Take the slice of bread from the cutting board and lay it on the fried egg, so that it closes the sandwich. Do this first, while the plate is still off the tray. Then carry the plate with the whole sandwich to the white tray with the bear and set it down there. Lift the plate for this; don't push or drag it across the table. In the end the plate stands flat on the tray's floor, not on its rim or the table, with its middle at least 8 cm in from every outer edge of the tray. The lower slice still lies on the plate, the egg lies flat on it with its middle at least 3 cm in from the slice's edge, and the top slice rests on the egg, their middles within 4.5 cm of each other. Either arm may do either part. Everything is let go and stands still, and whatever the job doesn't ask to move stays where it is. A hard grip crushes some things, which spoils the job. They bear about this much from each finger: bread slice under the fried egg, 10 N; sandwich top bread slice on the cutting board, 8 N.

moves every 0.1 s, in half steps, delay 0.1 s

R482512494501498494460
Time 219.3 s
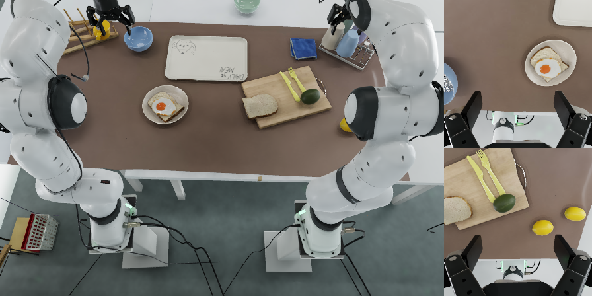C564 R610697452501599489600498497088e600646342 L411705458502599487600498502088e396647348

R465526488503496488460
R446542480506492481460
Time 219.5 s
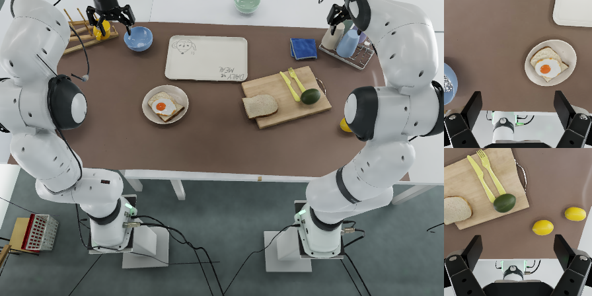C564 R609698452502599489600498497080e600646342 L411705458502599487600498502088e396647348

R432552473509490475461
R433548463509490475476
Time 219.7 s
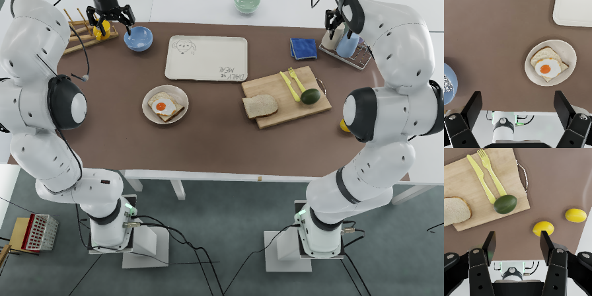C564 R605701452506599489600494499053e599645342 L411705458502599487600498502088e396647348

R432546455511490475487
R436546453513492475495
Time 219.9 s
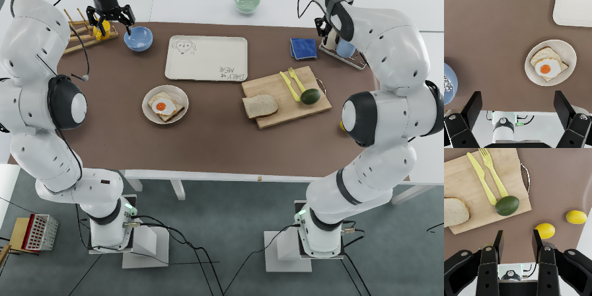C564 R598706451513599490599487502036e598645339 L411705458502599487600498502088e396647348

R440546454513492473500
R438548456513490473500
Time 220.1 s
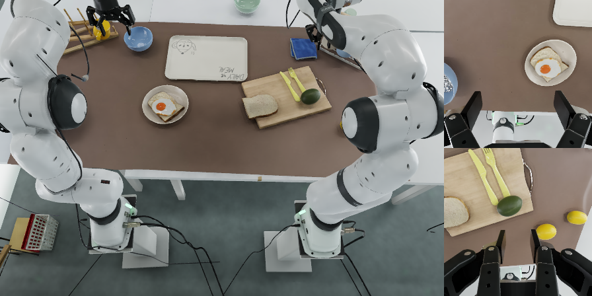C564 R593709449519598492598482504034e597644336 L411705458502599487600498502088e396647348

R436550457513490473500
R438550460513490473500
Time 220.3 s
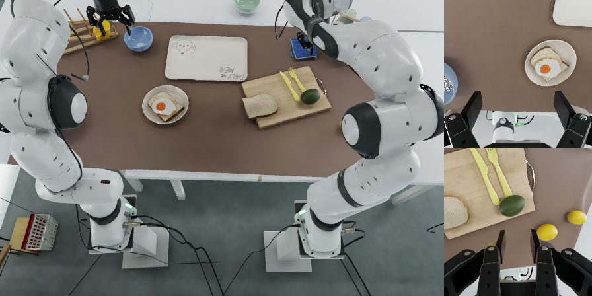C564 R587713446525597494597475506034e596644334 L411705458502599487600498502088e396647348

R440550462513490473500
R440548462513488473500
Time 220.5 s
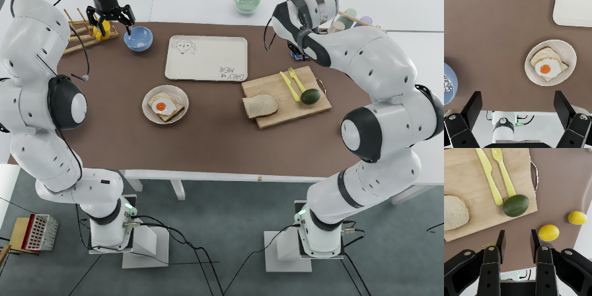C564 R582717444531595497595469508034e595644333 L411705458502599487600498502088e396647348

R441546464513488473500
R439546466515488473500
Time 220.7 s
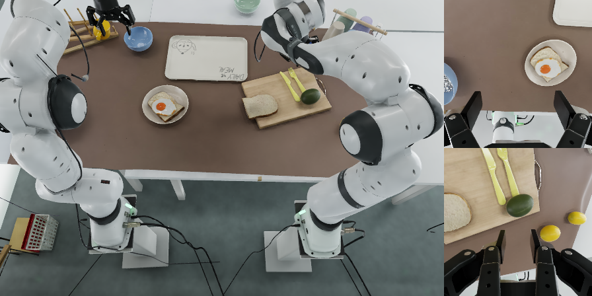C564 R576722442538593499592463510034e593643332 L411705458502599487600498502088e396647348

R439546470515488473500
R438548474513488473500
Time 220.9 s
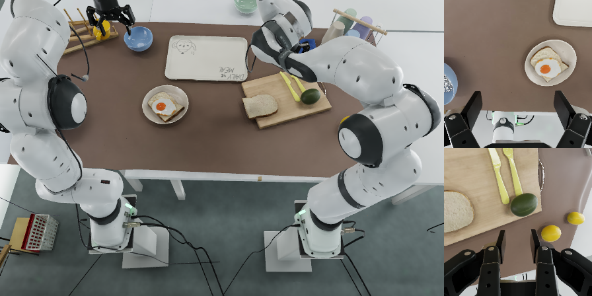C564 R571725439544590502589456512034e592644332 L411705458502599487600498502088e396647348

R436550477513488473500
R434554481513490473500
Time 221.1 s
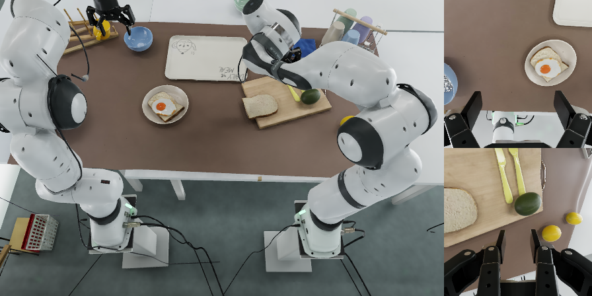C564 R566728436549587506586450514034e591644331 L411705458502599487600498502088e396647348

R433556485511490475500
R431558483509490473500
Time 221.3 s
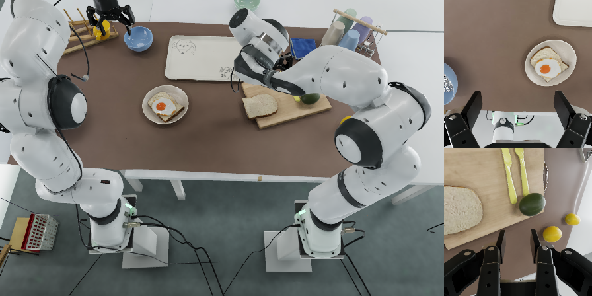C564 R560732434554584510582445515034e589644333 L411705458502599487600498502088e396647348

R433556483509490473500
R433554483509490473500
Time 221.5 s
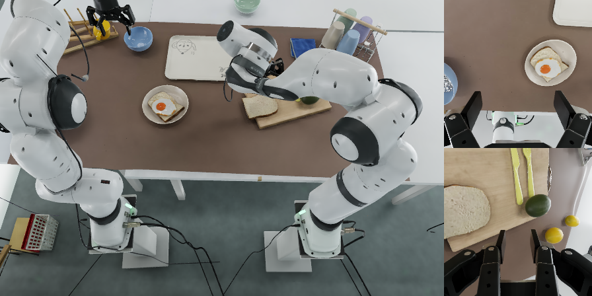C564 R555737432559580513578440516034e586645335 L411705458502599487600498502088e396647348

R431550483509492473500
R427548485509492471500
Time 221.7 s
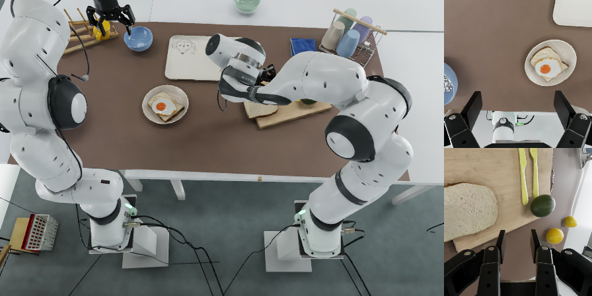C564 R550741430563576516574435517034e583646338 L411705458502599487600498502088e396647348

R425544488509492471500
R421546490509492473500
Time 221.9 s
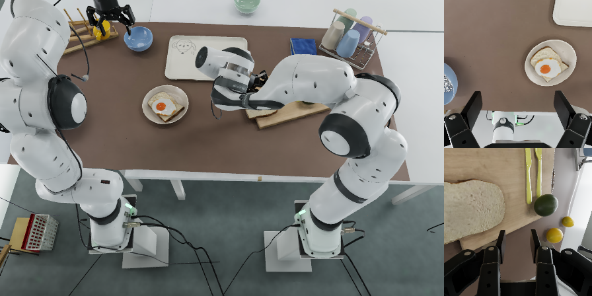C564 R545745427568571519569430518034e580648342 L411705458502599487600498502088e396647348

R418550492509492473500
R420550492509492473500
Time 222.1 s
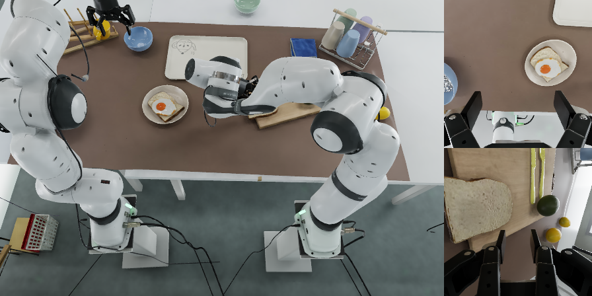C564 R539749425572566522563425519034e575651346 L411705458502599487600498502088e396647348

R424556494509492473500
R428564495509492475500
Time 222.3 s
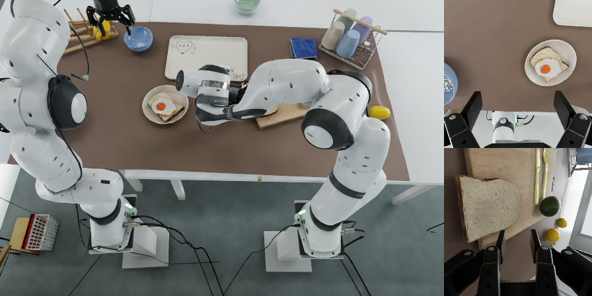C564 R534753424575561525558421519034e570654349 L411705458502599487600498502088e396647348

R436564498508494477500
R453564503508496481500
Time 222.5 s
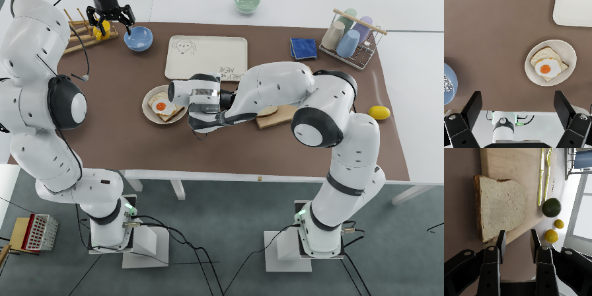C564 R529758422578556528552417519034e564659353 L411705458502599487600498502088e396647348

R469558507507496487500
R483550512507498491500
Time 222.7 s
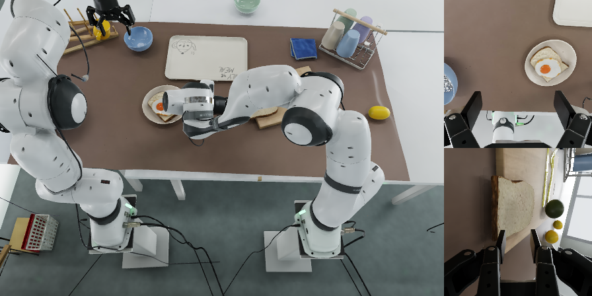C564 R526763421580552530548414519034e560663356 L411705458502599487600498502088e396647348

R491538513507500493500
R495520514505500494500
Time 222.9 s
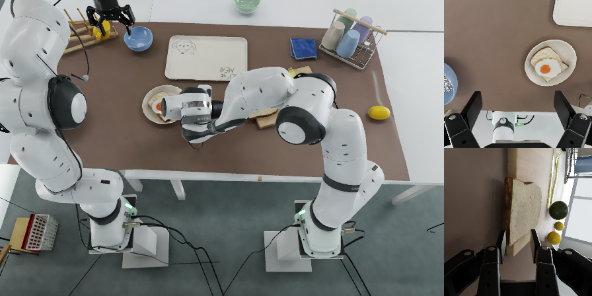C564 R525768421581550531546413519034e557666358 L411705458502599487600498502088e396647348

R497514514505500494500
R499512514504500496500
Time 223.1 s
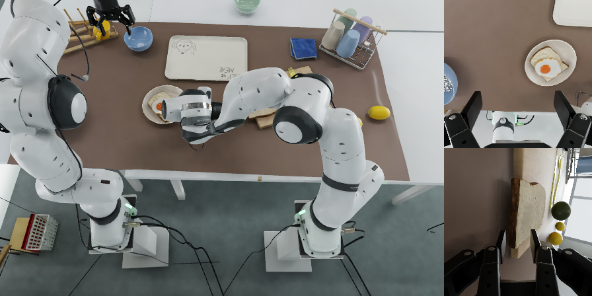C564 R525770422581549531545413519034e556667359 L411705458502599487600498502088e396647348

R501512512506500497500
R501514512506500497500
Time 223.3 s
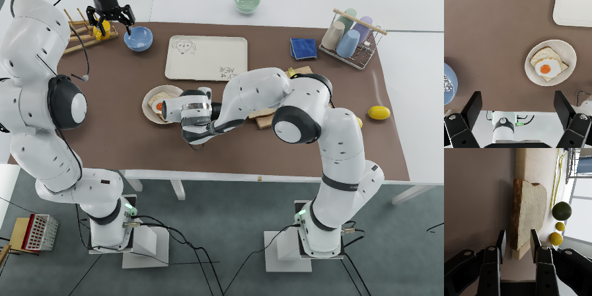C564 R525771422582549531545413519034e556668359 L411705458502599487600498502088e396647348

R501518512506498497500
R499520512
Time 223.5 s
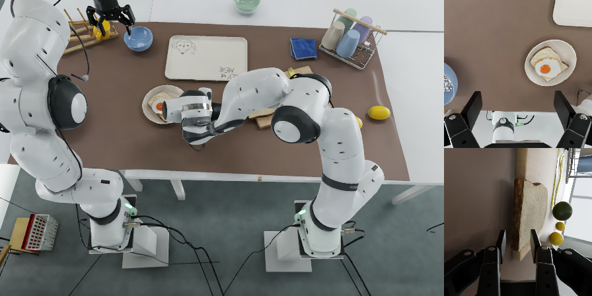C564 R526772422582548531545413519034e555669360 L411705458502599487600498502088e396647348

R499516512
R497512512
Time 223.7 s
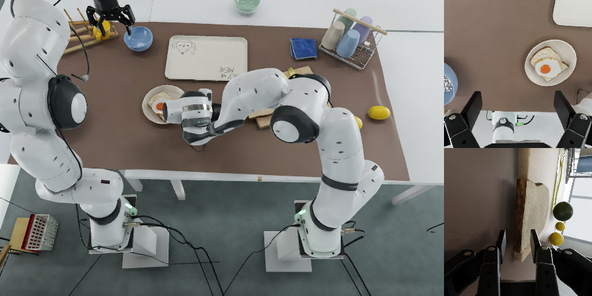C564 R526773422582548531544412519034e555669360 L411705458502599487600498502088e396647348

R495506512
R495504512
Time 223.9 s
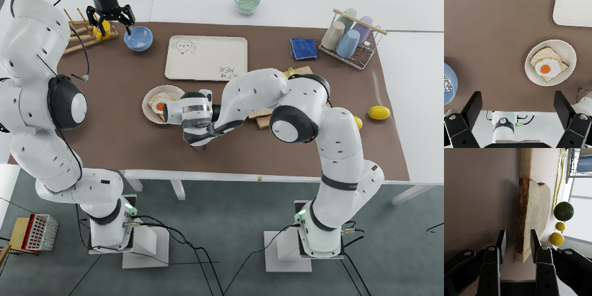C564 R527774422583547531544412518034e555670360 L411705458502599487600498502088e396647348

R495502512
R495502512
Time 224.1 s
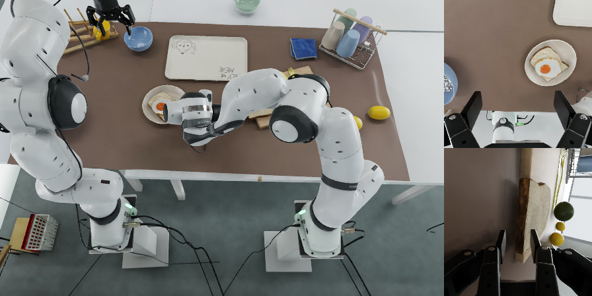C564 R527774422583547531543412518034e555670360 L411705458502599487600498502088e396647348

R495504510
R495504508
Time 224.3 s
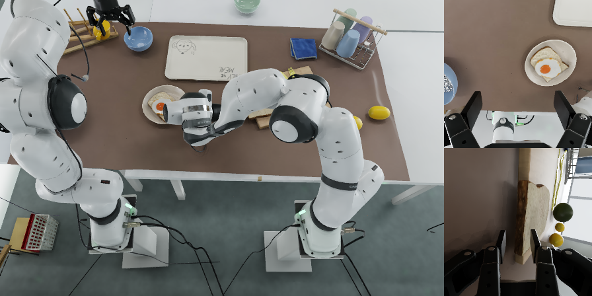C564 R526774423582547532543412518034e554670360 L411705458502599487600498502088e396647348

R495504506
R496502504
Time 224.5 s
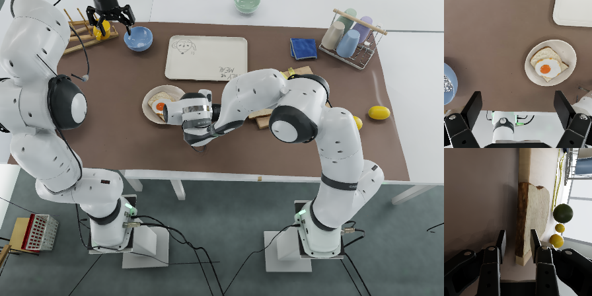C564 R526774423582547533543412517034e554670360 L411705458502599487600498502088e396647348

hold
hold
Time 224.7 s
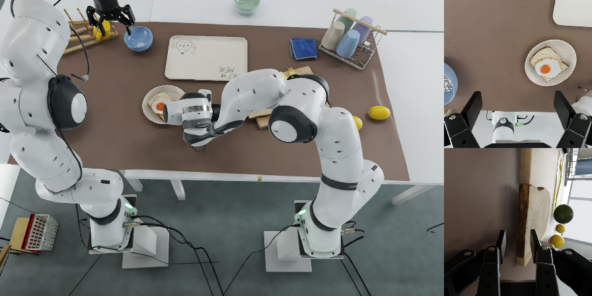C564 R526775424582547533543412517034e554670361 L411705458502599487600498502088e396647348

hold
hold
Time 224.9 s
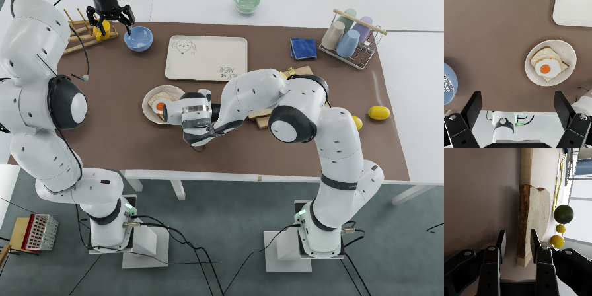C564 R526775424582547533544412517034e554670361 L411705458502599487600498502088e396647348

hold
R508502501
R516504504
R529506509
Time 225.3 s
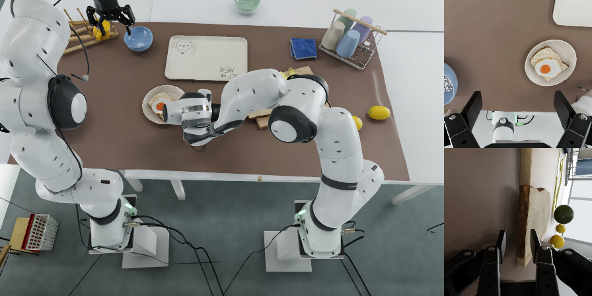C564 R526775424582547533544412517034e554670361 L411705458502599487600498502088e396647348

R541506514
R547506513
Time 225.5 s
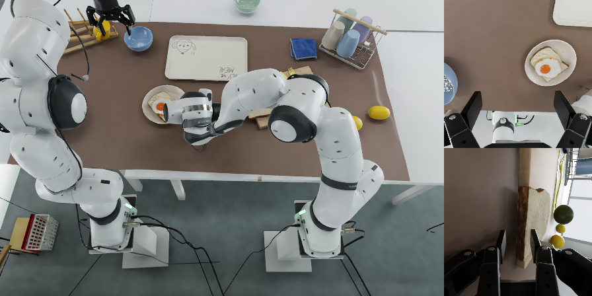C564 R527775425582546532544411516034e554670361 L411705458502599487600498502088e396647348

R549504511
R546498507
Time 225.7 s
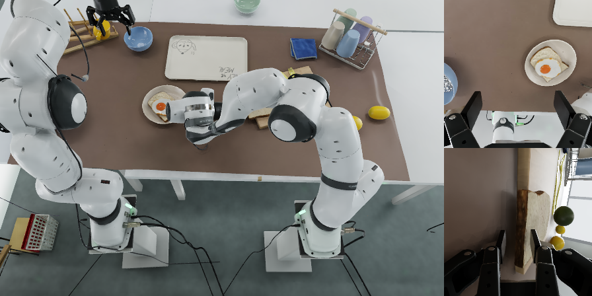C564 R529776426583546532543411516034e555670361 L411705458502599487600498502088e396647348

R544500502
R540498500
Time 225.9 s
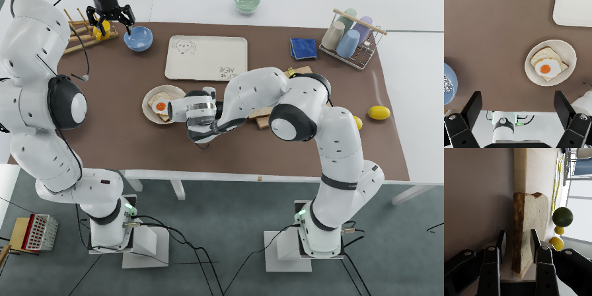C564 R531776428583545532543411515034e555670362 L411705458502599487600498502088e396647348

R534498497
R531496495496498504500
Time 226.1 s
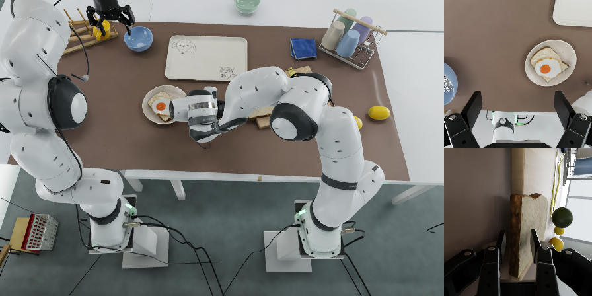C564 R532776428583545532543411515034e556670362 L411705458502599487600498502088e396647348

R529494495496498504500
R527486493496498502500
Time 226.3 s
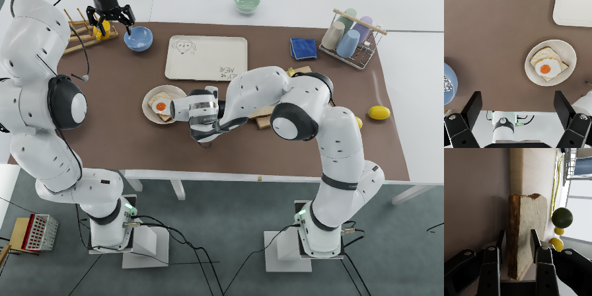C564 R533776428583545532543411515034e556670362 L411705458502599487600498502088e396647348

R527476493498498500500
R529466495498496496500
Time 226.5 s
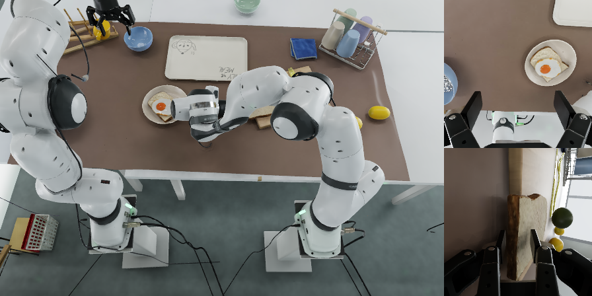C564 R533775429583545532543411515034e556669362 L411705458502599487600498502088e396647348

R531456495501496492500
R535446495501496488493
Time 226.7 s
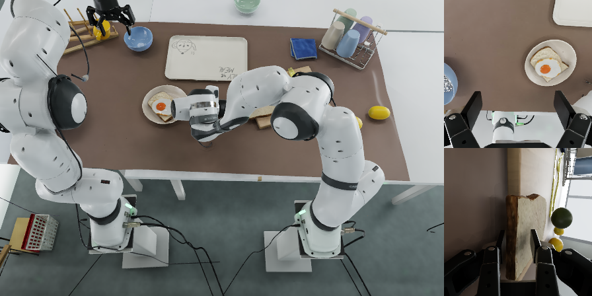C564 R533775429583545532542411515034e556669362 L411705458502599487600498502088e396647348

R535442493501498486493
R533442493502498484487
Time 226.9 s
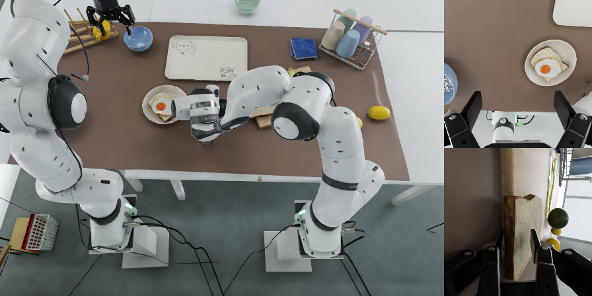C564 R534773429584543533541410514031e557669362 L411705458502599487600498502088e396647348

R531442493502496484494
R529446493501496486488
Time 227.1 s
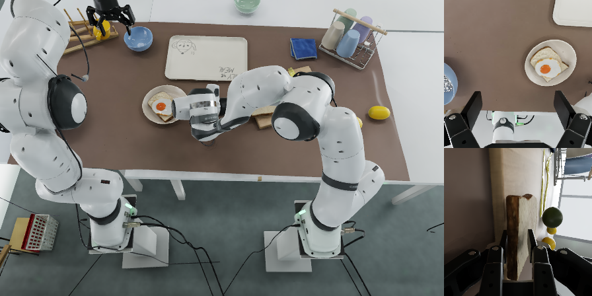C564 R536771430586540533538408512024e557669361 L411705458502599487600498502088e396647348

R527450493499496486494
R527454493499498488488
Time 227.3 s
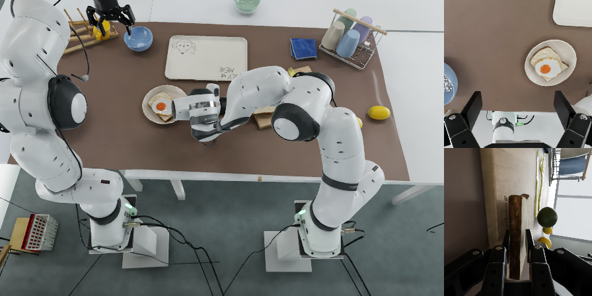C564 R536769430586537534536407511018e557669361 L411705458502599487600498502088e396647348

R525456494499498488494
R525450494499498488495
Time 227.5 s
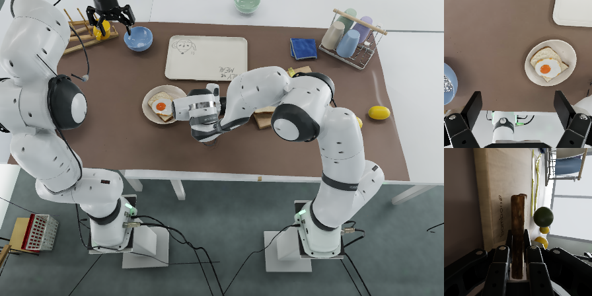C564 R537767430587535534534406511013e556668361 L411705458502599487600498502088e396647348

R525444494499498488500
R523430494499498486500
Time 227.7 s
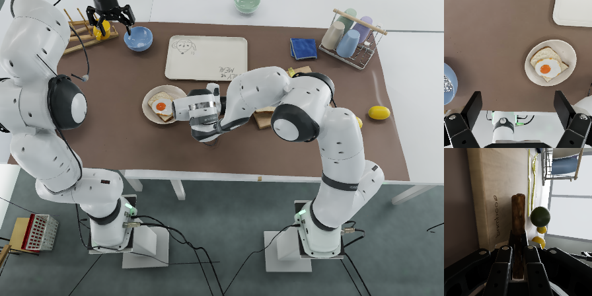C564 R538766430588533534532406510010e556668360 L411705458502599487600498502088e396647348

R521420494502498484500
R517418494502498482500
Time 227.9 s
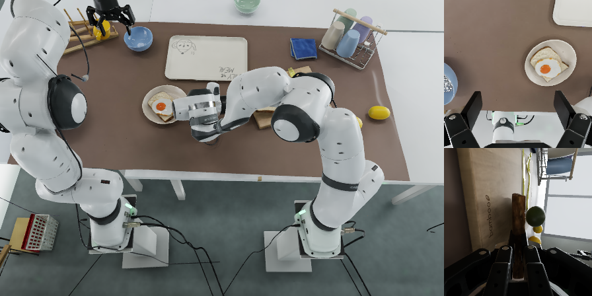C564 R539763430589530534529405509010e556668360 L411705458502599487600498502088e396647348

R515420493502498482500
R513438493499498488500
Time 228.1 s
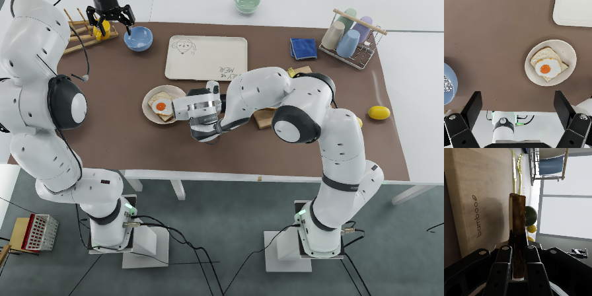C564 R539759430590527535526404508010e556667359 L411705458502599487600498502088e396647348

R511454493497498492500
R513466495497498494500
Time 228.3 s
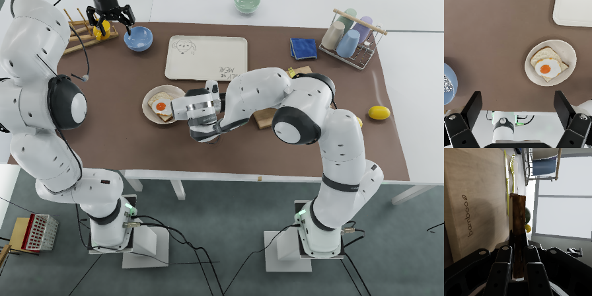C564 R539756430590524536523403507010e556667358 L411705458502599487600498502088e396647348

R513470495496498496500
R513470495496500496500
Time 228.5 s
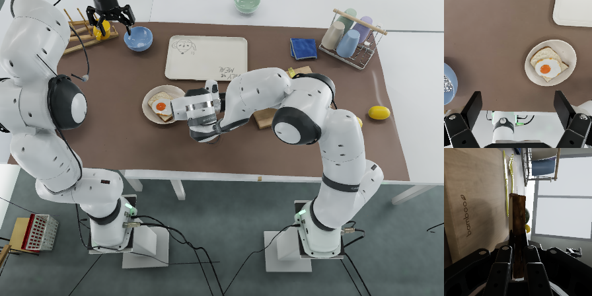C564 R539756430590524536523403507010e556667358 L411705458502599487600498502088e396647348

R513472493496500496500
R511474493
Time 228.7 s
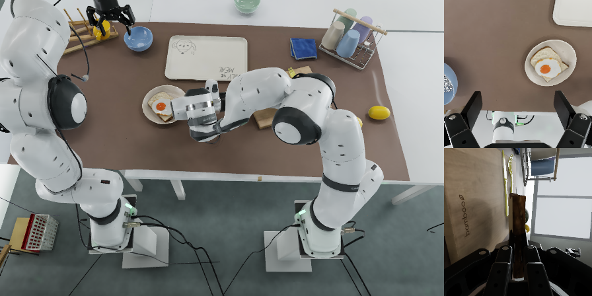C564 R540755430590523536522403507010e556667358 L411705458502599487600498502088e396647348

R509482493
R509492493
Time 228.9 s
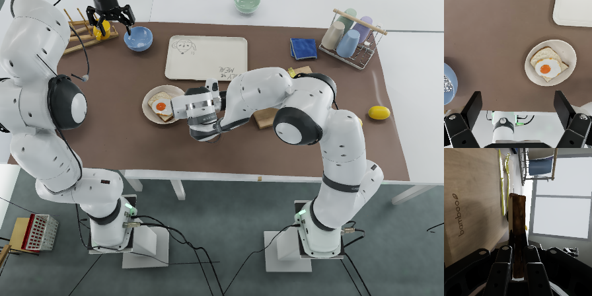C564 R540753430591523535522403508010e557666357 L411705458502599487600498502088e396647348

R507500493
R507504495
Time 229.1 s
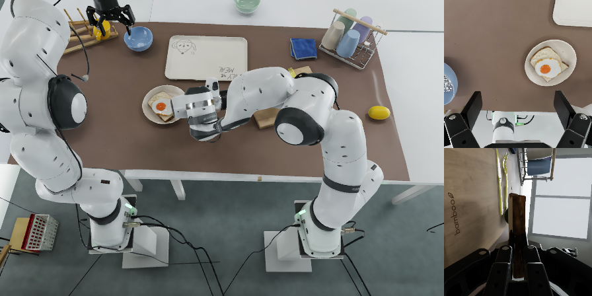C564 R540751430591523535521403508010e557665357 L411705458502599487600498502088e396647348

R502506498
R500506500
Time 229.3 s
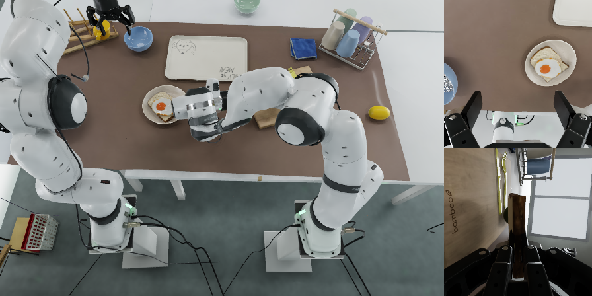C564 R541751429591522536521402508010e558665356 L411705458502599487600498502088e396647348

R498504502
R498504502
